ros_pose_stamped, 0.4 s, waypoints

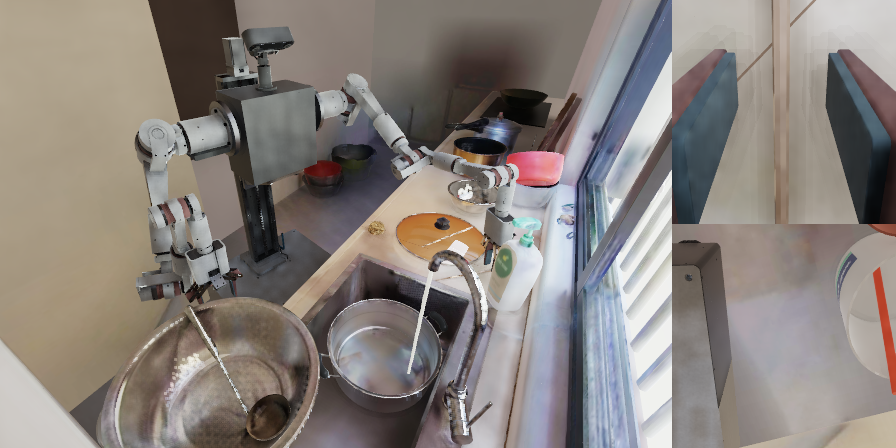R 312 -405 35, -4 0 -100, -2 -100 0, 78. L 729 300 30, 8 9 -99, 87 -49 3, 30. Camera 979 -579 713, -61 55 -56, 67 74 0
right_pose: {position: {x: 0.3123, y: -0.4053, z: 0.0353}, orientation: {x: 1.000, y: -0.009, z: -0.021, w: 0.000}}
right_gripper: {position: 0.0782}
left_pose: {position: {x: 0.7290, y: 0.2999, z: 0.0296}, orientation: {x: -0.860, y: -0.507, z: -0.056, w: 0.017}}
left_gripper: {position: 0.0303}

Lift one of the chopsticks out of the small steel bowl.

right_pose: {position: {x: 0.3125, y: -0.4053, z: 0.0353}, orientation: {x: 1.000, y: -0.009, z: -0.020, w: 0.000}}
left_pose: {position: {x: 0.7290, y: 0.3003, z: 0.0240}, orientation: {x: -0.860, y: -0.507, z: -0.057, w: 0.014}}
left_gripper: {position: 0.0304}
